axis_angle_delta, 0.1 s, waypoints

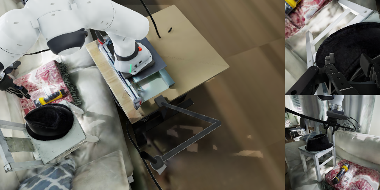R 567 -59 419, -14 23 -96, -71 65 26, 46. Camera 243 591 1358, -20 -34 -92, -86 51 0

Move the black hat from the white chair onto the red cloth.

position: 0.5 -1.3 -1.0; rotation: 0.84 0.36 -0.41 9.4; gripper: 4.4
